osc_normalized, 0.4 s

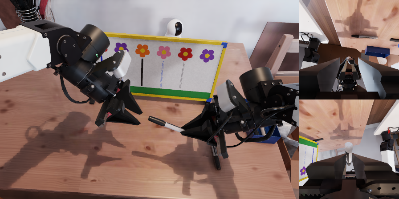R 269 -94 168, 1 86 -51, -98 11 18, 13. L 281 25 197, -16 -72 -67, 98 -6 -17, 33. Camera 2 -11 586, 65 1 -76, 5 -100 3

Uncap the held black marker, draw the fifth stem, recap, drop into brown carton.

[0.094, -0.346, -0.023, -0.106, 0.104, -0.272, 1.00, 0.010, 0.112, 0.039, -0.015, -0.018, 0.068, 0.23]
